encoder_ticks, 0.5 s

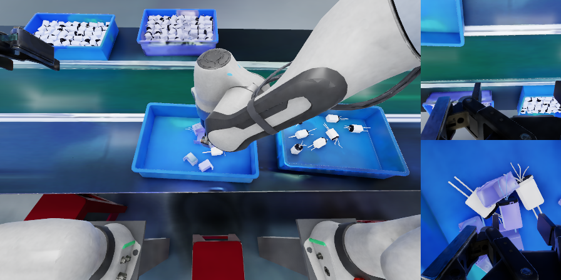R joints 18 17 28 -135 -17 148 -9, 347 29 65, 0 -2 -100, -93 37 -1, 51. L joints 5 -62 6 -160 2 125 8, 344 399 387, 44 2 -90, -1 100 2, 88. Camera 35 52 655, 46 -2 -89, -1 -100 2
2253,2244,2361,517,1854,3735,1946,51,2107,1343,2112,225,2075,3470,2136,88

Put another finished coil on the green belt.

2266,2285,2346,531,1835,3769,1959,51,2107,1343,2112,225,2075,3470,2136,88
